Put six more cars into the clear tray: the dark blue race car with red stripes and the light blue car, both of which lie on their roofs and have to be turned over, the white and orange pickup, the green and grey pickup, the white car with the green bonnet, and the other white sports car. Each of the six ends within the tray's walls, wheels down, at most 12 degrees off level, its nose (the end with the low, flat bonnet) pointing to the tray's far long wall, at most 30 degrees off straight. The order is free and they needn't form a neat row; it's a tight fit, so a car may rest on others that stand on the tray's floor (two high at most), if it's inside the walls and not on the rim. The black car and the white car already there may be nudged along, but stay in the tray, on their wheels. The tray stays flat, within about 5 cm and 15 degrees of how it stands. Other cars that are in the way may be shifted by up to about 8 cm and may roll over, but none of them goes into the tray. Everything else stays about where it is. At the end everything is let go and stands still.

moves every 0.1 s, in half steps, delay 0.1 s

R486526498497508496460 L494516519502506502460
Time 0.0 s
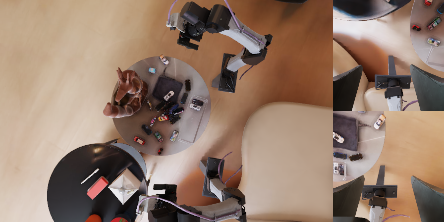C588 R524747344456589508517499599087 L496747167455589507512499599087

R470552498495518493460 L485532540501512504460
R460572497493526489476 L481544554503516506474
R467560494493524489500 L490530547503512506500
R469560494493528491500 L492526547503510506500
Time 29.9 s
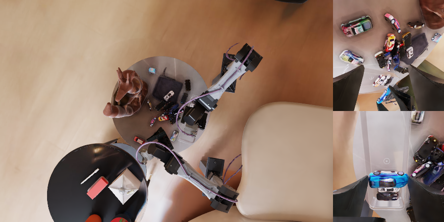C588 R535802251488590459405502532072 L491794230467587537461452578081

R501514490520502501490 L469536474458486499500
R501512492512502502490 L477538475464486497500
R501508494508502501490 L480534479470488498500
R501504492 L484524484478490499500
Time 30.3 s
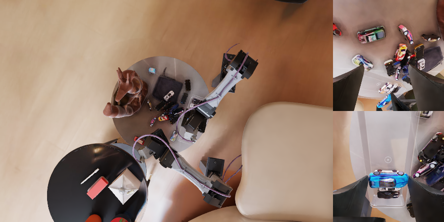C588 R536806251488594467405499532072 L489798228469593521457467584081

R500504488 L485516488486492502500
R500506488 L487512492490492503500
R500508486 L491514495492492501500
R502506488 L492514497492494501500
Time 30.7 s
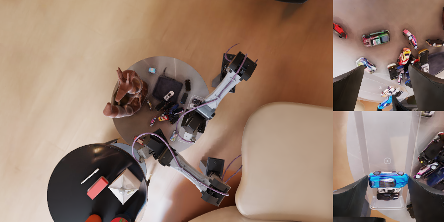C588 R535808251488594469405498532072 L488799227469594516456471585081

R505504493 L492514497492494499500
R507502495 L494512497494496499500
R507502495 L494508497496496501500
R507502495 L494506497496496501500
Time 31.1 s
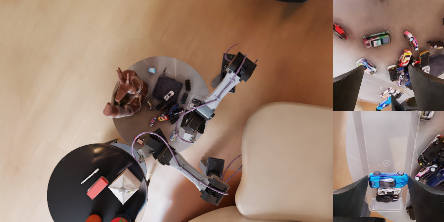C588 R535808250487594468405498532072 L488800227469594514455472585081

R505500495 L496506498
L496506498
L498502500
hold
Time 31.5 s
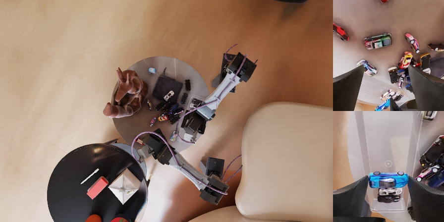C588 R536809250488594469405499532072 L487801226468594512454474585081

hold
hold
R496516498502498500490 L493504495486496496500
R494534497506496499490 L485510490473492493500
R496550499508496497490 L481526488469490492500
